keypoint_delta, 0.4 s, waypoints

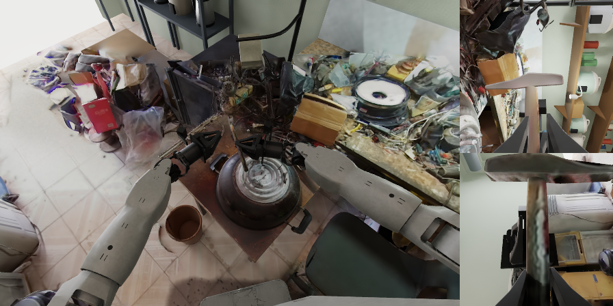R 18 643 433, -98 3 22, 3 100 -2, 20. L -54 635 467, 74 2 67, 2 -100 1, 16. Base. Head -12 58. Camera 915, -2 85 53, 100 2 0

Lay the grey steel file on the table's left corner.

R500494503501514499499475501 L500500500500495500500504500 B500500500
